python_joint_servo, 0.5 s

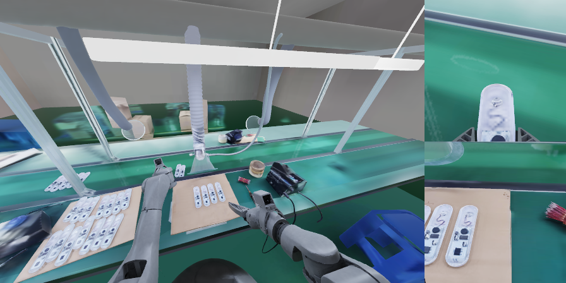R joints -94 -11 -6 -160 0 -60 7, 403 -127 107, 79 25 -57, 30 -95 0, 119. L joints 45 -7 -5 -108 -17 51 42, 641 371 55, 68 46 -58, 56 -83 1, 32. Base. Camera 43 25 640, 87 -1 -49, 0 -100 1
right.servo_j([-1.635, -0.192, -0.098, -2.798, -0.004, -1.044, 0.126])
right.gripper.move(0.119)
left.servo_j([0.786, -0.117, -0.091, -1.882, -0.299, 0.896, 0.732])
left.gripper.move(0.032)
base.move(0.000, 0.000, 0.000)

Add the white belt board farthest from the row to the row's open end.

right.gripper.move(0.120)
left.servo_j([1.080, -0.129, 0.115, -2.187, -0.283, 0.935, 0.735])
left.gripper.move(0.028)
